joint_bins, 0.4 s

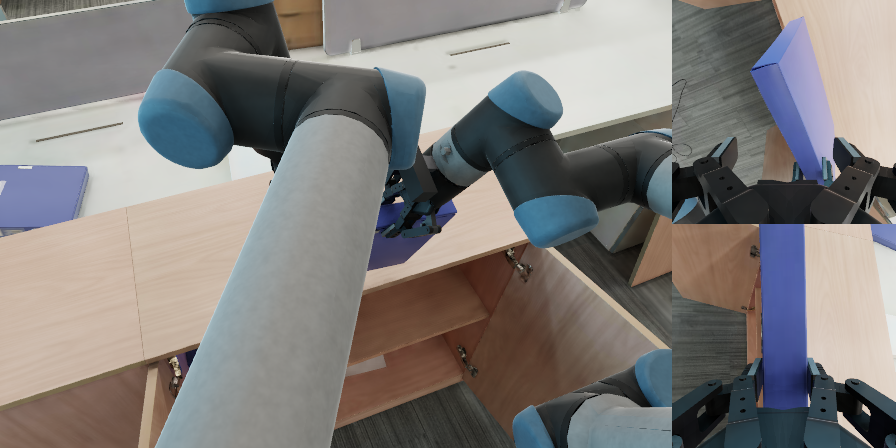R joints -180 -111 134 -132 -66 -88, 379 -17 686, 29 41 -86, 95 -5 30, 36. L joints -212 -107 108 -96 -101 -101, 374 116 787, -4 -20 -98, 93 -36 4, 85. Camera -65 233 1263, 61 -22 -76, -35 -94 0

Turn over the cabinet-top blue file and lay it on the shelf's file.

125 133 111 164 133 122 0 125 128 128 124 129 101 255
